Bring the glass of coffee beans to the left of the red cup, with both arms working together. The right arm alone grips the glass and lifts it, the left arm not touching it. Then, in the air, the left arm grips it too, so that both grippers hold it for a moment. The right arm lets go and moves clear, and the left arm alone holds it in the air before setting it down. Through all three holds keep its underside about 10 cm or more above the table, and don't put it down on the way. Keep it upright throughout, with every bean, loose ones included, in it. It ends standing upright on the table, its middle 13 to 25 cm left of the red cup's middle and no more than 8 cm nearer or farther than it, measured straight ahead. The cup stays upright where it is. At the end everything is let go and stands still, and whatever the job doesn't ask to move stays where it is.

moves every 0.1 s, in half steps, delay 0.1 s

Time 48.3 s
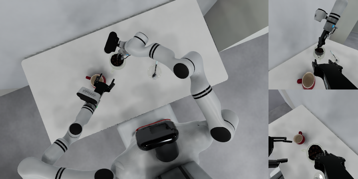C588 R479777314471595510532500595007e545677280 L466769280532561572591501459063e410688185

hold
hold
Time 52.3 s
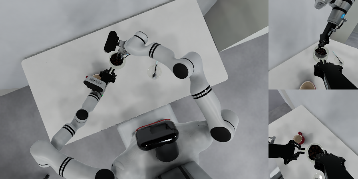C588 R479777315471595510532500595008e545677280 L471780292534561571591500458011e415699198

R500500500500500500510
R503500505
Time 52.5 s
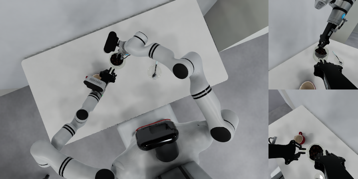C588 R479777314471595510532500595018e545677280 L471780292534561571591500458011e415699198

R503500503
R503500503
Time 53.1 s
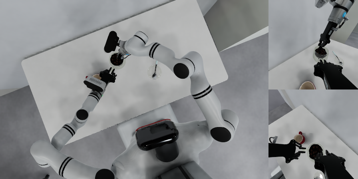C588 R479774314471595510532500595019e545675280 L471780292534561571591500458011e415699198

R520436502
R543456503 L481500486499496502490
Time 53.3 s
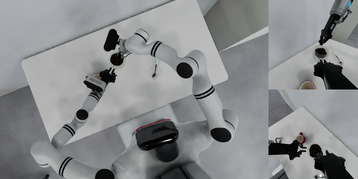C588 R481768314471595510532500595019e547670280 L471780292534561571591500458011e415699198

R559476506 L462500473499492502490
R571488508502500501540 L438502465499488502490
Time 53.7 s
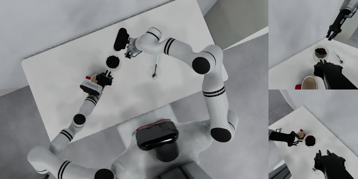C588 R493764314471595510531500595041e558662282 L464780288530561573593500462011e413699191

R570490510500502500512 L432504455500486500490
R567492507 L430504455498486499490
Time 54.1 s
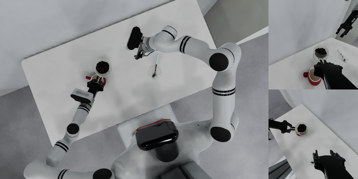C588 R506762314471595509532500595061e570657283 L452780280523561576596499471011e411699177

R513496506 L435506454497486501490
L435506454497484501490
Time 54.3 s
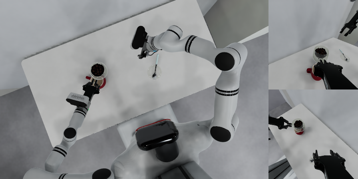C588 R509762315472595510532500595061e573656283 L446779276519561577597500476011e412699171

L435506452497486501490
L437504453500486500490
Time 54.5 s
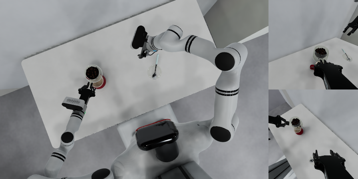C588 R509762315471595510532500595061e573656283 L440779272515561578598500481011e413699165

L435506452497486501490
L438510451496486499490
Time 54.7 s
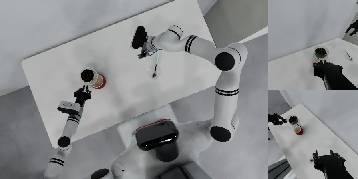C588 R509762315471595510532500595061e573656283 L434779268512561579599500485011e414699159

L437504453498486499490
L434508450497484501490
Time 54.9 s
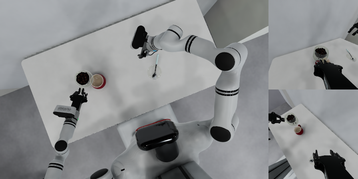C588 R509762315471595510532500595061e573656283 L428779264508561579599500490011e416699154

L442508452498486499490
L441506454498486499490
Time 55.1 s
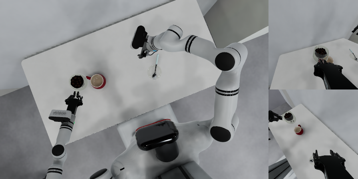C588 R509762315471595510532500595061e573656283 L421779260504561579600500495011e418699149

L443508455498486499490
L445514455499486497490
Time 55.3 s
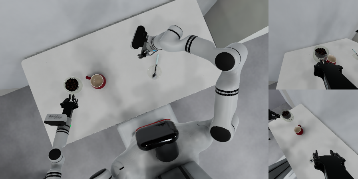C588 R509762315471595510532500595061e573656283 L415779255500561579600501499011e421700145

L445520455499486497490e534526467
L454536460499486497490e535542475
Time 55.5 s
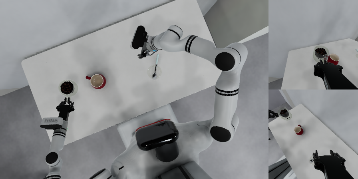C588 R509762315471595510532500595061e573656283 L409780251497561579600501504011e423701142

L463552465498490499490
L478562476499492496490
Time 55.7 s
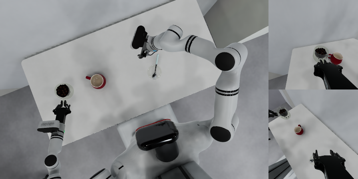C588 R509762315471595510532500595061e573656283 L404784248493562578600501508011e427705140

L484566484501494496490
L496570492
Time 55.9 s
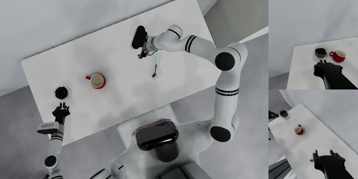C588 R509762315471595510532500595061e573656283 L401790245491562578599501510011e430711140

L502566501
L507540504
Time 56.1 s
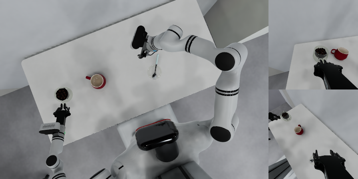C588 R509762315471595510532500595061e573656283 L399797244491562578599501511011e432717142

L507532504
L501534504
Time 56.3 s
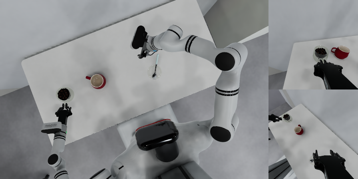C588 R509762315471595510532500595061e573656283 L400801244491562578599501511011e434721144

L503538503
L507528504
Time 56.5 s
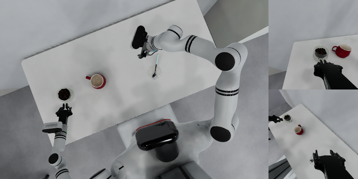C588 R509762315471595510532500595061e573656283 L399805244491562578599501511011e435724146

L507514504
L503510503
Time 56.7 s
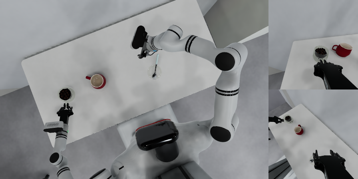C588 R509762315471595510532500595061e573656283 L400808244491562578599501511011e436726147

L501512504
L501514503
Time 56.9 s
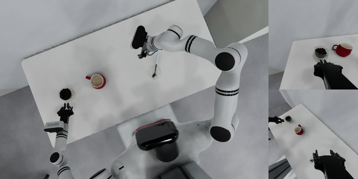C588 R509762315471595510532500595061e573656283 L400809244491562578599501511011e437727148

L505512504
L503512503
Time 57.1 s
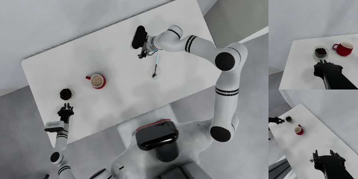C588 R509762315471595510532500595061e573656283 L400811244491562578599501511011e437728149

L503514503
L503508503
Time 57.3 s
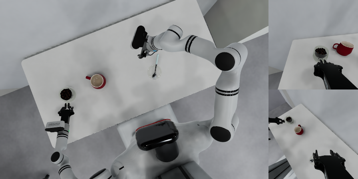C588 R509762315471595510532500595061e573656283 L400812244491562578599501511011e437728150

L503502503
hold
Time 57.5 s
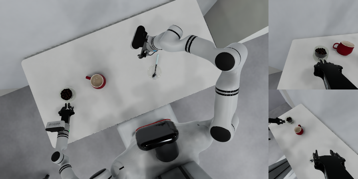C588 R509762315471595510532500595061e573656283 L400813244491562578599500511011e438729151

hold
hold
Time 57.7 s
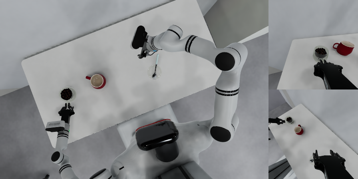C588 R509762315471595510532500595061e573656283 L400813244491562578599500511011e438729151

hold
L501502503
L501504503
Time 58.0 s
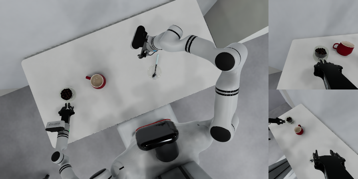C588 R509762315471595510532500595061e573656283 L400813244491562578599500511011e438729151

L502504501500498500518
L501504498500498500518
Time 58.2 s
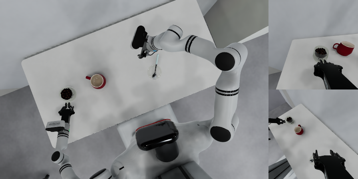C588 R509762315471595510532500595061e573656283 L400813245491561578599500511012e438730151

L501504496500500500514
L500504494
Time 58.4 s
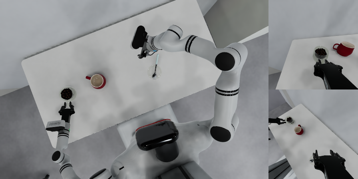C588 R509762315471595510532500595061e573656283 L400813245491561579599500511026e438730151

L499504496
L499504496
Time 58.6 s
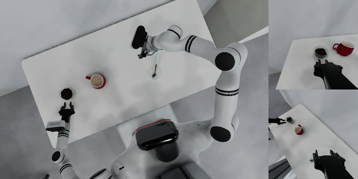C588 R509762315471595510532500595061e573656283 L400813245491561579599500511027e438730151

L499504496
L502496480498500499513
L505488464498500499513
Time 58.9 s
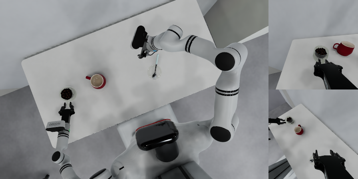C588 R509762315471595510532500595061e573656283 L401813244491561579599499511029e438730150

L500474441499500502508
L499462430
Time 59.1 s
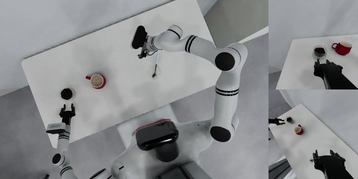C588 R509762315471595510532500595061e573656283 L402811241492561579599499511039e439728147

L498448441497500501522
L498438453497500501522
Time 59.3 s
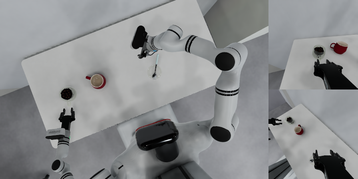C588 R509762315471595510532500595061e573656283 L403807235492561579599499512043e441725141

L496442465497500503514
L495454471
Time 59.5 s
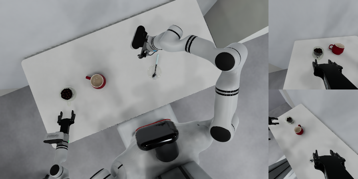C588 R509762315471595510532500595061e573656283 L403800231492561579599498512060e441720136

L495474482
L495492490
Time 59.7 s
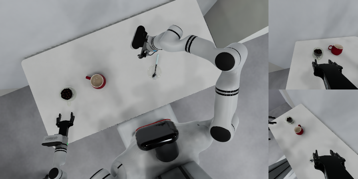C588 R509762315471595510532500595061e573656283 L403796230491561578599499512061e441716133

L495500494
L497500497
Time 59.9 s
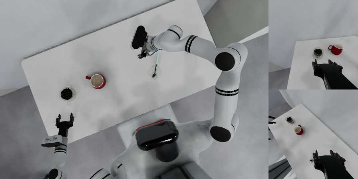C588 R509762315471595510532500595061e573656283 L403796229491562578599499512061e441715132

L497500497
L497500497
L497500497
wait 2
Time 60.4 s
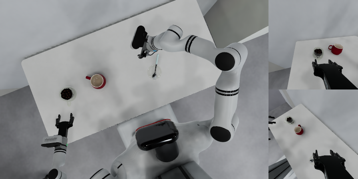C588 R509762315471595510532500595061e573656283 L402796229491562578599500512061e441715132

hold
hold
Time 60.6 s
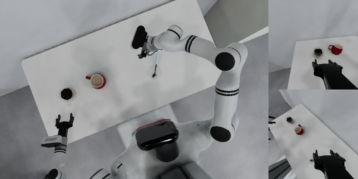C588 R509762315471595510532500595061e573656283 L402796229491562578599500512061e441715132

hold
hold
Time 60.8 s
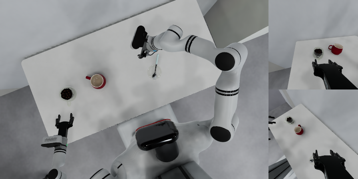C588 R509762315471595510532500595061e573656283 L402796229491562578599500512061e441715132

hold
hold
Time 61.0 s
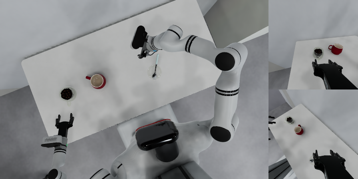C588 R509762315471595510532500595061e573656283 L402796229491562578599500512061e441715132

hold
hold
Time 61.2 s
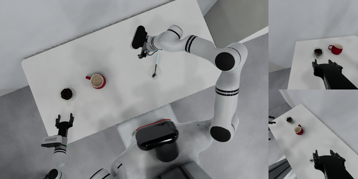C588 R509762315471595510532500595061e573656283 L402796229491562578599500512061e441715132

hold
hold
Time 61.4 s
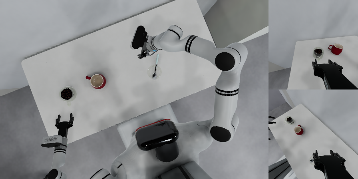C588 R509762315471595510532500595061e573656283 L402796229491562578599500512061e441715132

hold
hold
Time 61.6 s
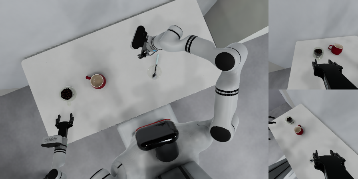C588 R509762315471595510532500595061e573656283 L402796229491562578599500512061e441715132

done
